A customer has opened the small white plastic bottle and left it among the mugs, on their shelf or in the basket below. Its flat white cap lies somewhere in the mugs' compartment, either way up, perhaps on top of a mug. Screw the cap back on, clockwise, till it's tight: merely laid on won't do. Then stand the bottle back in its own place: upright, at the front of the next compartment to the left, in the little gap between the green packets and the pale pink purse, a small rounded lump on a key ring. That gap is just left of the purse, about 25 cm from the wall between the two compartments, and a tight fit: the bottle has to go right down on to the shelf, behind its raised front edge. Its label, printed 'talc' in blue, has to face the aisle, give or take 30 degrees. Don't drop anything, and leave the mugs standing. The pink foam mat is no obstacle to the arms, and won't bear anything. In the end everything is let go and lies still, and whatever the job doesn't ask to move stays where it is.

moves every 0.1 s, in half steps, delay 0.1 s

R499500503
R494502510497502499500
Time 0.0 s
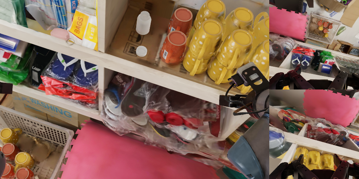C561 R581673347503586550400503501087 L412678351501589545400500503088

R487504519496504500500
R476504533493506499500
R463504548492510497500
R447504565491512495500
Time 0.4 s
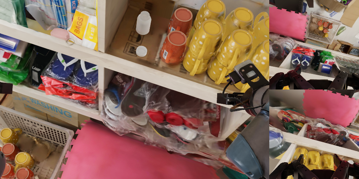C561 R579673349504587549400503502087 L412678351501589545400500503088

R428504582493514494500
R408504596497518493500
R383504608502520490500
R358502616508522489500
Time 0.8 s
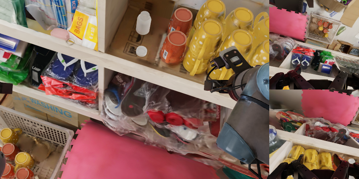C561 R572674358508589545400505507087 L412678351501589545400500503088

R332500617514522491500
R306498613521522492500
R286496600527522496500
R273496587530520499500
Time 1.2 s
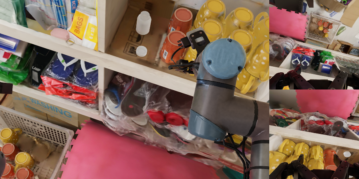C561 R553675372516586548402509517087 L412678351501589545400500503088

R268496567532518503500
R277496547532516507500
R295496530530514508500
R329496516526510508500
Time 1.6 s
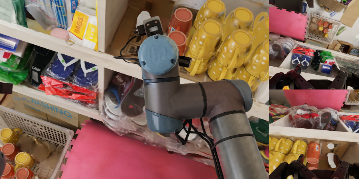C561 R527675381520580556404506525087 L412678351501589545400500503088

R371496508520508506500
R416496504513504505500
R452496501508502503500
R474498501
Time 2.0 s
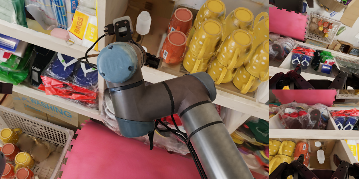C561 R510674382520576562404502529087 L412678351501589545400500503088

R487498501
R494498501
hold
hold
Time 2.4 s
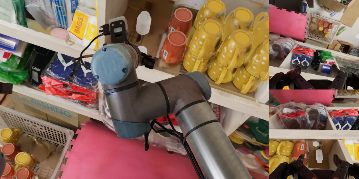C561 R507674382520575564404500529087 L412678351501589545400500503088

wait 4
R506528528500504500500
R523594586500514500500
R542660637500524500500
R551682646500526500500
R545650614500522500500
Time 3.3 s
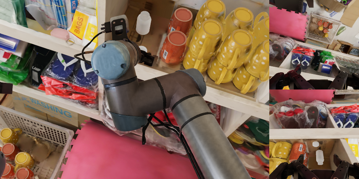C561 R509682391523574563406500534087 L412678351501589545400500503088

R532604573500514500500
R520560537500508500500
R510532517
R505516506
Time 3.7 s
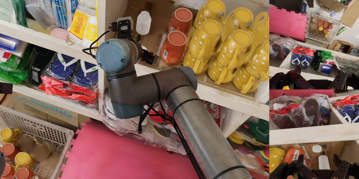C561 R513696401527574562408500540087 L412678351501589545400500503088

R504510503
R503506501
hold
hold
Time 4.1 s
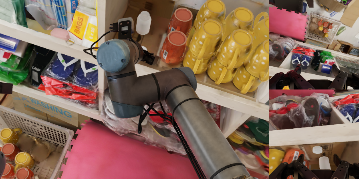C561 R514698403527574561409500541087 L412678351501589545400500503088

hold
hold
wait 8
R502508508500500500489 L510496502500512496500
R505516515500500500489 L518494505500522491500
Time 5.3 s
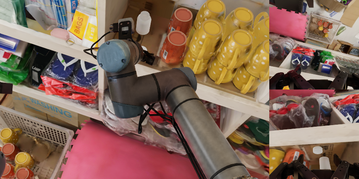C561 R514698402527574561409500541087 L412678351501589545400500503088

R508524523500500500478 L528490507499532489500
R513534527498500501478 L533488509499540485500
R514536529498500501480 L536488510499542485500
R514538529498500501483 L537486509501544484500
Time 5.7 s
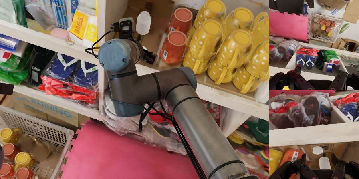C561 R514700404527574561409500541072 L415677351510589544401504514088

R513538527499500498491 L537486509500546482500
R512536525499500498494 L537486509500546482500
R511534524 L537486509500546482500
R512532521 L538486511500546482500
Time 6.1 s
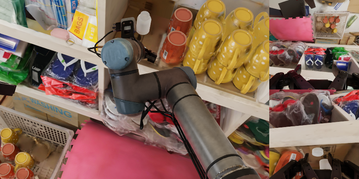C561 R516704408527574561409500541059 L419676352524588541406511533088

R509524515 L537486509500546482500
R507518510 L537486509500546482500
R504514505498500501460 L537486509500546482500
R504510503498500501460 L537486509501546484500
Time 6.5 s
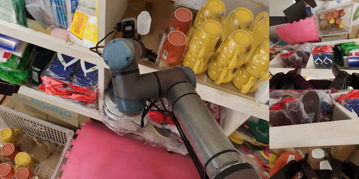C561 R517706410527574561409500541059 L424675353538586535415517550088

R503508501500500500460 L537486509501546484500
R503508501 L537486509501546484500
R500506500500502500460 L537486509500546482500
R500504500500502500463 L537486507499546483500
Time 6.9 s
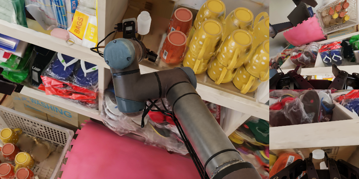C561 R517707410527574561409500540036 L428673354549583526428522565088

R500502500500502500463 L537484507499546483500
R499502498498500501463 L537484507499546483500
R499490498 L534486506499542485500
R499478498 L530488508499538485500
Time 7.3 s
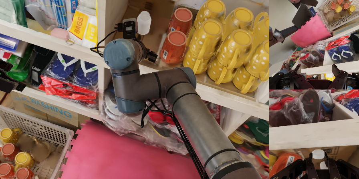C561 R517707410527574561409500541036 L433671355559579515443527578088

R499466498 L528488507500534487500
R498458490502500499490 L523490507501530488500
R494452483506502499490 L520492504499526489500
R491454476508502498490 L517494503500522491500
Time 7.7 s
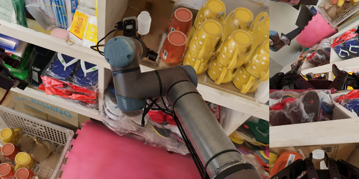C561 R517705410527575560409500541036 L436670356565576506457530585088

R488456470511504499490 L515494504500520491500
R488458466511504499490 L515494504499518494500
R490466469509502500490 L511496504499514494500
R488466470512504501490 L511496504499514494500
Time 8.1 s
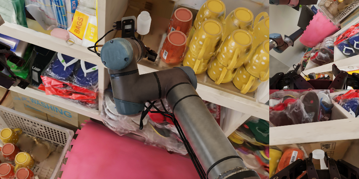C561 R516700407528573563409499542036 L438669356568573500466531589088

R487466468514504502490 L512496503499514494500
R485466467517506503490 L512494503499516494500
R483464464520506504490 L514494502499516494500
R481464465520506506490 L514494502499516494500
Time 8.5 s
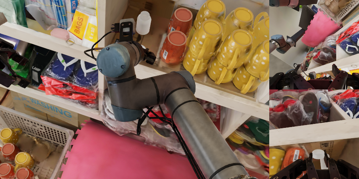C561 R515697403529569566410496543036 L440669357570572496472532590088

R483468468518506505490 L512496503500514496500
R484470470519506507490 L512496503500516496500
R485472472519506507490 L512496503500516496500
R483474473521506508490 L512496503499516494500
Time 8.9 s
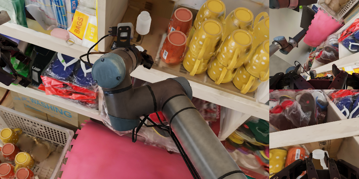C561 R513694400529565570411492545036 L441668357571570492478533592088

R484476475521506508490 L512494503499516494500
R484478476519506507490 L512496503499514494500
R485480478519506507490 L512496501500512496500
R488482479516506506490 L510496502500510496500
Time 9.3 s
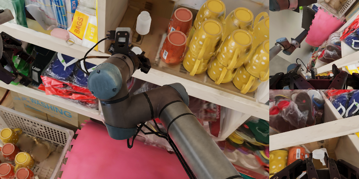C561 R511692397529560574413485546036 L442668357571569487484533593088

R489482481514506507490 L510496502500510496500
R490482483513504505490 L508496503500510496500
R491484485513504505490 L507496501500510496500
R491484486511504504490 L507498501501508497500
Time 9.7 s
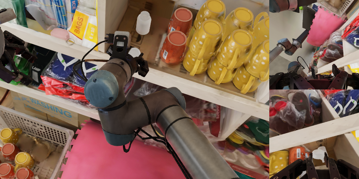C561 R509690395530556577414480547036 L444667357572567484490534594088

R491486486511504504490 L507498501501508497500
R492486488511502504490 L507498501501506497500
R493488490508502503490 L505498502499506498500
R493488490508502503490 L505498502499506498500
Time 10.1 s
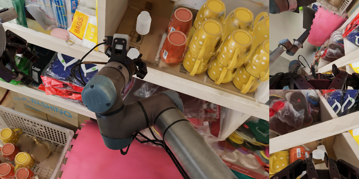C561 R509689393530554579415477548036 L444667357572567482493533594088

R494488492508502503490 L505498502
R496488491508502503490 L505498502
R496490491508502503490 L504498500499504498500
R496490491505502502490 L504498500
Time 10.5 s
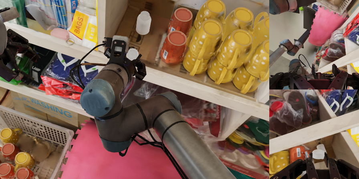C561 R508688392530551581416474548036 L445667358572566480495534594088

R496490491505502502490 L503500501501504497500
R494490492505502502490 L503500501
R494490492505502502490 L503500501501504497500
R494490492505502502490 L503500501499504498500
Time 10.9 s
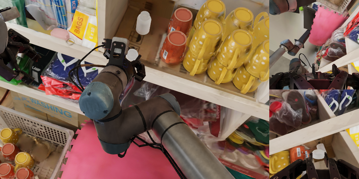C561 R508688392530550581416473548036 L445667358573566479497534594088

R494490492505502502490 L503498501
R495492494505502502490 L503498501499504498500
R497492495
R497494495
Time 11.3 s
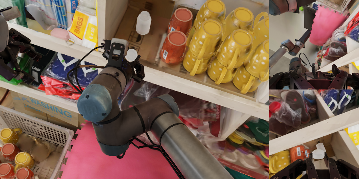C561 R507687391531548582417471548036 L446667358573565478499534594088

R498496496
R498496496
R499496498
hold
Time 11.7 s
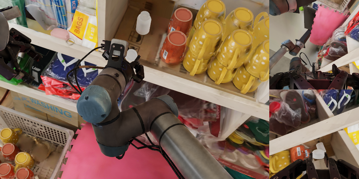C561 R507687391531548582417471548036 L446666358573565477500534594088

hold
R496498500504500503490
R488500503507500510490
R476502505512500521490
R460508508516500534490
R443512509523500549490
R427512510528498564490
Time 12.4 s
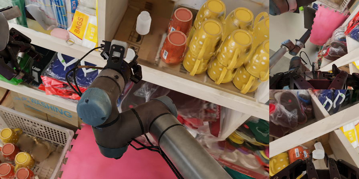C561 R504686391527546585420462546036 L446666358573565477500534594088

R413510508532498578490
R402508502535496589490
R392502496538492599490
R385498486538490608490
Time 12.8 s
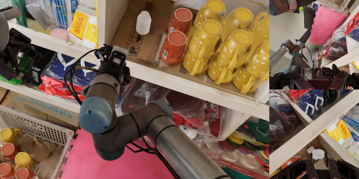C561 R496687392516541590433438540036 L446666358573565477500534594088

R380490475537484615490
R378484462534480619490
R381478450530476621490
R385472435526470621490
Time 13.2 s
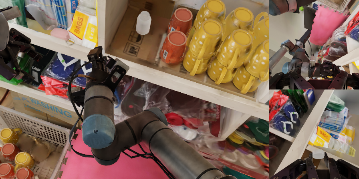C561 R480686389493526596472407523036 L446666358573565477500534594088

R393468422523466620490
R400466410519460615490
R411464400515458608490
R421466393512454600490
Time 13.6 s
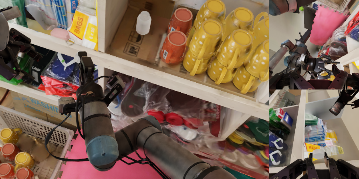C561 R467682381471507596519403513036 L446666358573565477500534594088

R433468390508454591490
R443470392505456582490
R454474398505458571490
R464480409503462558490
